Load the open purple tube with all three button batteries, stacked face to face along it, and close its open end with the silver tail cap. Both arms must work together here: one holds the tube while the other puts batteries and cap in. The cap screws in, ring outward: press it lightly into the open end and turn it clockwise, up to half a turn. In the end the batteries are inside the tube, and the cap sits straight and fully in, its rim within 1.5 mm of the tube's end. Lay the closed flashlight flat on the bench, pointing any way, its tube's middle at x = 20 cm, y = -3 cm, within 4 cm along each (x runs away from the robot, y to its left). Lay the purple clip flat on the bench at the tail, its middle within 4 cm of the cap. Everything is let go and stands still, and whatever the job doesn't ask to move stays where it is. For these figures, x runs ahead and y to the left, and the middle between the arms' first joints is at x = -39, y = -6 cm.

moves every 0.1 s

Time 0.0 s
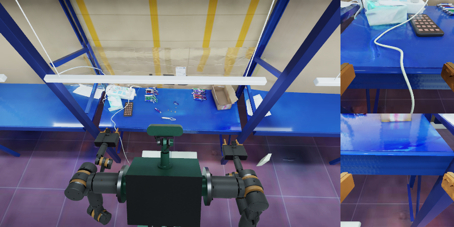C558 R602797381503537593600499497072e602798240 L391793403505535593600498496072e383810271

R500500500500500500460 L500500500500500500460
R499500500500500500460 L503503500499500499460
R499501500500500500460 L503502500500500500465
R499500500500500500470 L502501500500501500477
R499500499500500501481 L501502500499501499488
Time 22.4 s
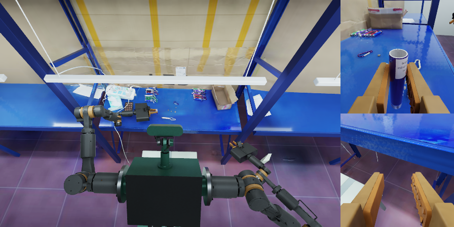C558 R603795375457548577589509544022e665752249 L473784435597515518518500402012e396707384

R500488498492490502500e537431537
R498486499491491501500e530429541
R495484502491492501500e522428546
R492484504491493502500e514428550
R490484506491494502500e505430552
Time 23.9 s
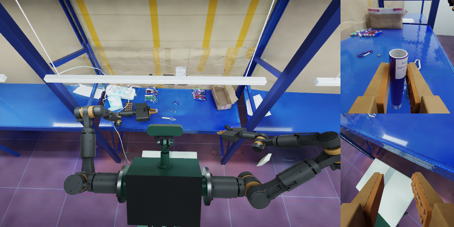C558 R577776386437565542576540552022e656669320 L473784435597515518518500402012e396707384

R478499505496499500500e468482527
R482500503497500500500e472486522
R485501502e477490517
R488501502498499499500e483493512
R493500501e490496507
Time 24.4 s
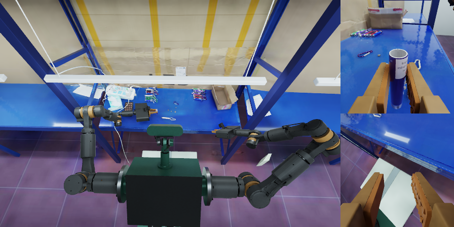C558 R570776388436566539575542551022e646663329 L473784435597515518518500402012e396707384

R497500501e495498503
hold
hold
hold
hold
R500502503500500499500e496499504
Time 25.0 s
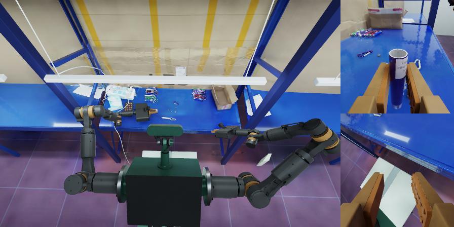C558 R569776388437567539575541551022e643663331 L473784435597515518518500402012e396707384

R502507512501499495500e491499510
R502512525502496490500e483500519
R500515537503494486500e474501527
R495517548504494483500e466503534
R485515558505493482500e459507539
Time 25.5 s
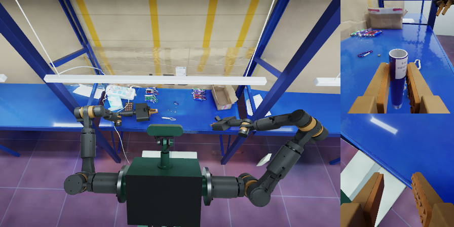C558 R570783407452579538579520558022e632664343 L473784435597515518518500402012e396707384

R472512564506493482500e453512542
R457509566507494484500e448518543
R440506562507495487500e446525541
R428504555506497490500e442530538
R418502546504499493500e441534533
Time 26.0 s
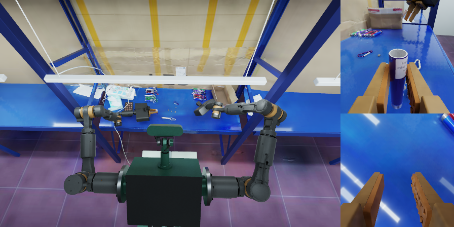C558 R544786441471585544576493564022e605675365 L473784435597515518518500402012e396707384

R414502534502501497500e443537528
R415502521500503500500e446538521
R421504509498504501500e449537515
R431505501496505502500e454534510
R442506494494506503500e461530505
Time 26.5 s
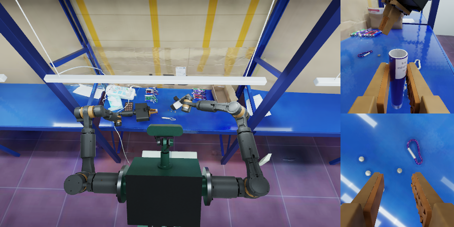C558 R506787451475586544581494559022e580693375 L473784435597515518518500402012e396707384

R455506491494505503500e469525502
R468506491495504502500e478518501
R482504494496502502500e487511500
R492502497e495504500
R498500499
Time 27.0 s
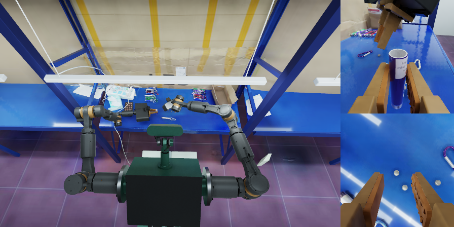C558 R494789448474588539584500555022e571700376 L473784435597515518518500402012e396707384

hold
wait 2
R498513502e492508500
R495534506499500499500e482523500
R495538505e480527500
R496520501e489514499
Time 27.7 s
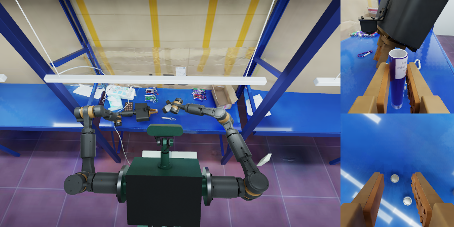C558 R494800450475589538584500555022e566707376 L473784435597515518518500402012e396707384

R499504500
hold
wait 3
R499501500
R498502501
R498502500
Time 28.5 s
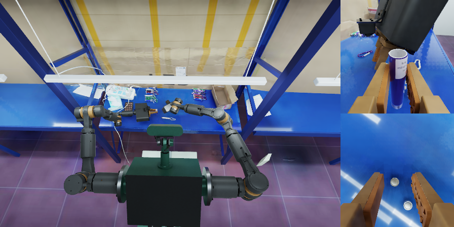C558 R493801450475589538584500555022e565708376 L473784435597515518518500402012e396707384

R500503500
R500504500
R500503500
R500503500
R500503500
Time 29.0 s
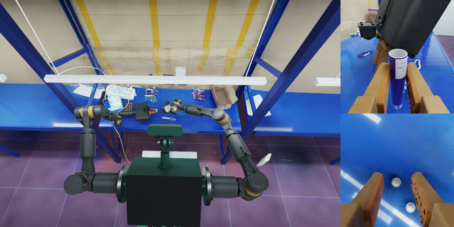C558 R493802450475589538584500555022e565708376 L473784435597515518518500402012e396707384

R500503500
R500503500
R500503500
R500502500
R500503500
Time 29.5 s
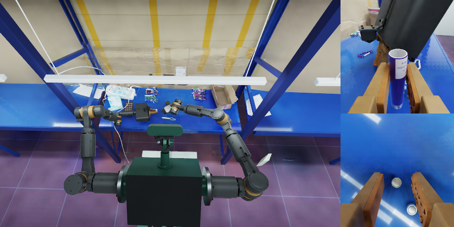C558 R493804450475589538584500555022e565709376 L473784435597515518518500402012e396707384

R500504500
R500502500
R500500500
hold
R500500499
R501499499
hold
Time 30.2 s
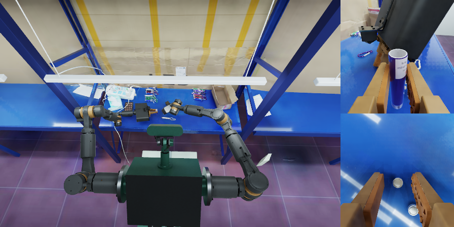C558 R492804450475589538583500555022e565709376 L473784435597515518518500402012e396707384

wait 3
R500501500
R500501500500500500495
R500500500500500500495
R500500500500500500495
R500500500500500500495
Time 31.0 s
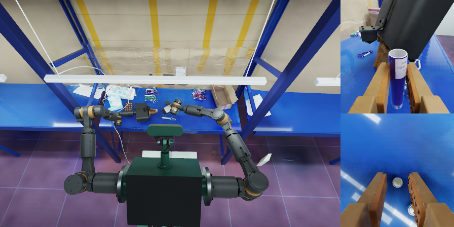C558 R493804450475589538584500555016e565709376 L473784435597515518518500402012e396707384

R500500500500500500495
R500500500500500500495
R500500500500500500495
hold
hold
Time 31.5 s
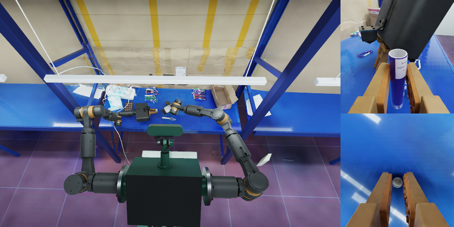C558 R493804450475589538584500555008e565709376 L473784435597515518518500402012e396707384

hold
hold
hold
R500498500500500500495
R500495500500500500495
R494485495500500500495
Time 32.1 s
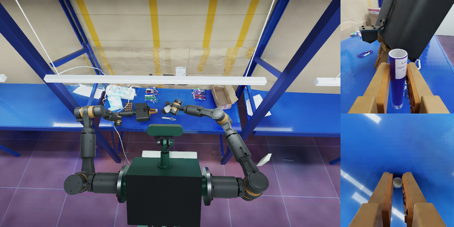C558 R492804450475589538584500555007e565709376 L473784435597515518518500402012e396707384

R488476490500500500495
R481469485500500500495
R475467479500500500509
R473465477
R474465477
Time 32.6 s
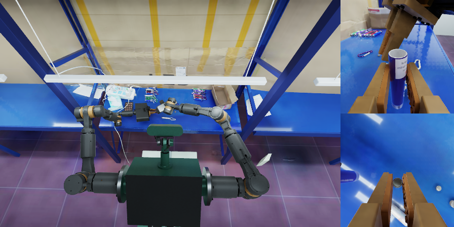C558 R481786440475589538584500554007e559697371 L473784435597515518518500402012e396707384

R473465477
R473465476
R484480486
R495494497
hold
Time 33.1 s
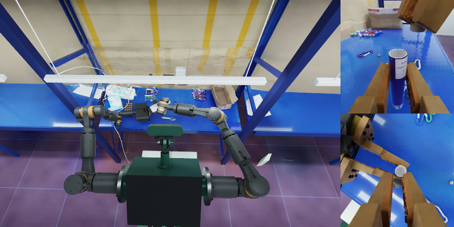C558 R472775433475589538584500555007e554691367 L473784435597515518518500402012e396707384

hold
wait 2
R498503502e497504500
R495508506e494511501
R495510506e494513502
R497506503e497507501
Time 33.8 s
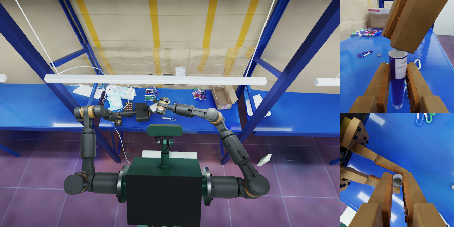C558 R471778435475589538584500554007e552694367 L473784435597515518518500402012e396707384

hold
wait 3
R500501499e500500500
R500504500e500501500
R500505500e499502500
R500503500e500501500
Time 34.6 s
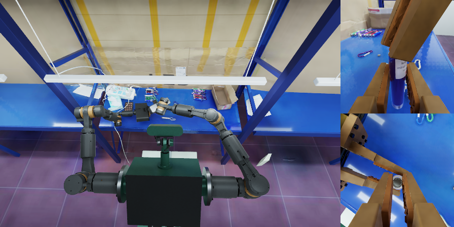C558 R471779436475589538584500555007e552695367 L473784435597515518518500402012e396707384

hold
hold
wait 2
R500500499500500500514
R500500500500500500506
hold
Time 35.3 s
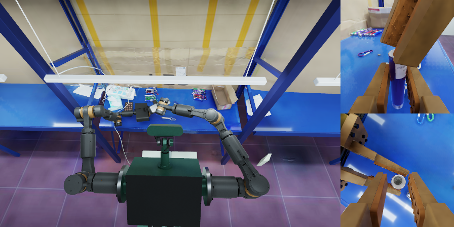C558 R471780436475589538584500555015e552695367 L473785435597515518518500402012e396707384

hold
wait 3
R500497500
R500493500
R510487504500500500508
R520482509500500500508
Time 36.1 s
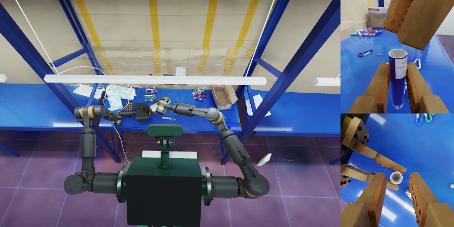C558 R473776436475589538584500555020e553693367 L473785435597515518518500402012e396707384

R514488508
R503496503e499494497
Re497496496
hold
hold
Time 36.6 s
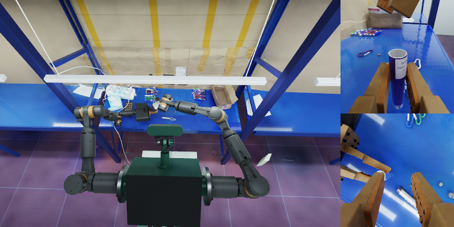C558 R476774437475589537584501554021e555690367 L473785435597515518518500402012e396707384

hold
hold
hold
R514515510e509506507
R544551528501501500500e530523521
R569582534e545538530
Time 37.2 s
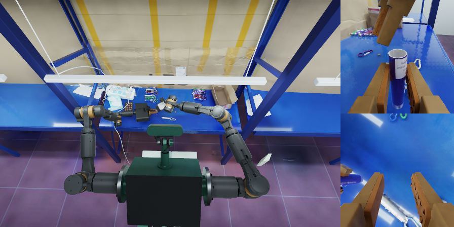C558 R487787445474588539584500555021e562695371 L473785435597515518518500402012e396707384

R560574520e538534522
R529535506e517516509
R506506500
R500500500
hold
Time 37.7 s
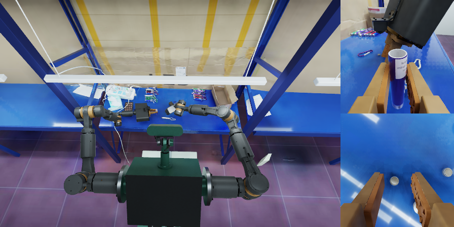C558 R499802447476589539584500554021e571703376 L473785435597515518518500402012e396707384

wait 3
R499501500
R498502500
R499502500
R500503500
R500503500
R499504500
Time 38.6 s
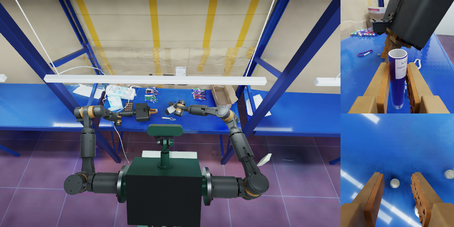C558 R499802448475589539584500554021e570703376 L473785435597515518518500402012e396707384

R500504500
R500504500
R500503500
R500504500
R500504500
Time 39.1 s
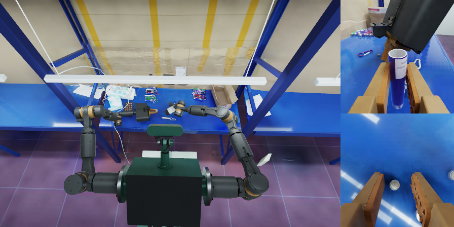C558 R499804448475589539584500554021e570704376 L473785435597515518518500402012e396707384

R500500500
R500500500
R500501499
R500499499
R501499499
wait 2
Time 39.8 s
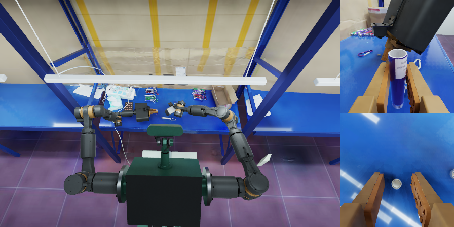C558 R498804447475589539584500554021e570704376 L473785435597515518518500402012e396707384

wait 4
R500500500500500500495
R500500500500500500495
R500500500500500500495
R500500500500500500495
R500500500500500500495
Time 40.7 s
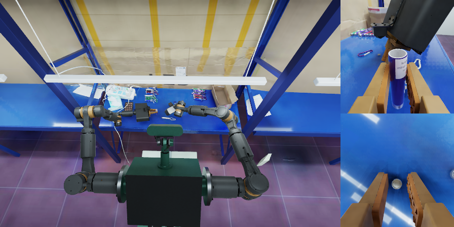C558 R498804447475589539584500554014e570704376 L473785435597515518518500402012e396707384

R500500500500500500495
R500500500500500500495
R500500500500500500495
hold
hold
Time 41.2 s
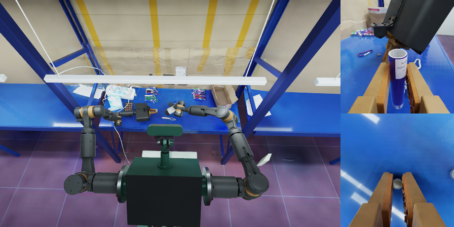C558 R498804447475589539584500554007e570704376 L473785435597515518518500402012e396707384

hold
hold
R500498500500500500495
R500495500500500500495
R491484494500500500495
R482473489500500500509
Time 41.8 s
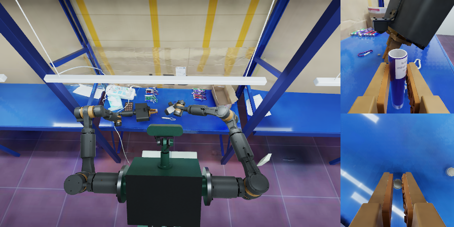C558 R497800446476589539584499554007e569701375 L473785435597515518518500402012e396707384

R473467484
R469466481
R467466479
R467466479
R466466479
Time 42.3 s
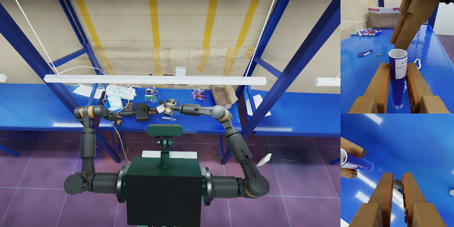C558 R480782436476589538584500554007e560692370 L473785435597515518518500402012e396707384

R466466479500499500500
R480480488
R494494497
hold
hold
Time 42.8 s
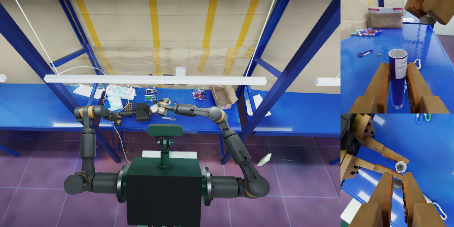C558 R473775432475589538584500555007e554690366 L473785435597515518518500402012e396707384

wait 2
R497504504e497507501
R493510510e491517502
R493512511e490518502
R495507504e494509501
R499502500
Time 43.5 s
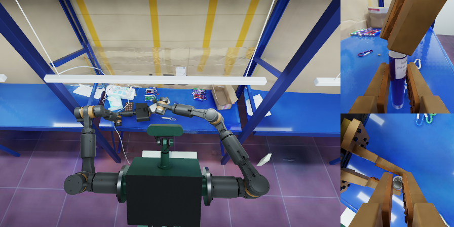C558 R471778436475589538584500554007e552694367 L473785435597515518518500402012e396707384

hold
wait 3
R503493492
R506486485
R505489491
R502496499
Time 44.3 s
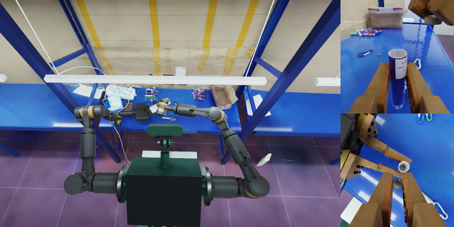C558 R472775431475589538584500555007e554690366 L473785435597515518518500402012e396707384

hold
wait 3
R498504504e498506502
R495512511e492517503
R495515512e491519503
R497509504e495510501
